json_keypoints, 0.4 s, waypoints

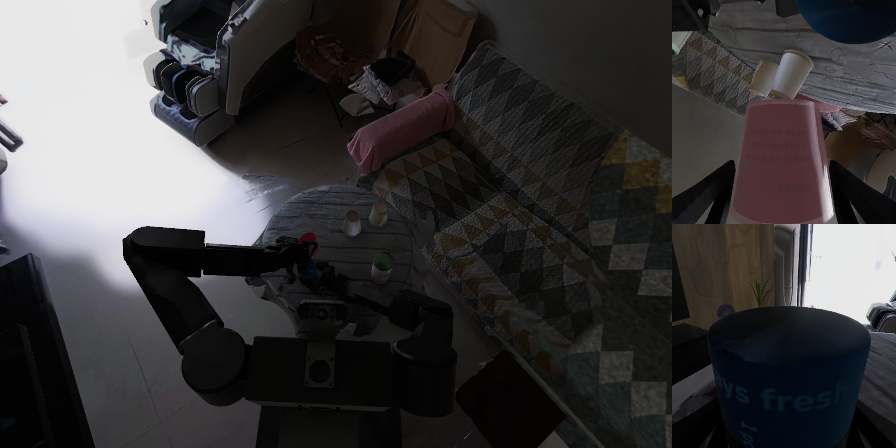R 392 97 55, 39 92 1, 92 -39 1, 65. L 424 85 213, 62 -55 -56, 38 83 -41, 62. Camera -105 -36 1234, 51 3 -86, 4 -100 0
{"right": {"points": [345.8, -13.7, 54.0, 352.8, 113.4, 54.8, 431.4, 80.6, 55.5]}, "left": {"points": [350.3, 151.6, 279.5, 439.8, 119.3, 195.7, 408.9, 51.0, 229.3]}}

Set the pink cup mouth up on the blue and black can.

{"right": {"points": [345.8, -13.7, 54.1, 354.0, 113.0, 54.8, 430.3, 81.0, 55.5]}, "left": {"points": [327.0, 165.7, 268.5, 420.3, 122.7, 194.6, 371.4, 61.9, 211.4]}}
